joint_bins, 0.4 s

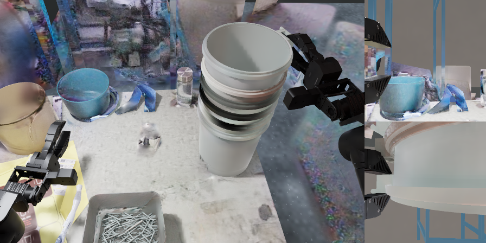R joints -48 -52 18 -86 29 -7 29, 725 -342 490, 96 27 0, 0 0 100, 32. L joints -12 55 -18 -99 -36 10 0, 645 350 214, 99 -13 0, 0 0 -100, 49. Camera 3 -5 975, 66 -3 -75, -2 -100 2

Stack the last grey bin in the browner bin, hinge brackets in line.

128 128 128 128 128 128 128 0 128 128 128 128 128 128 128 117
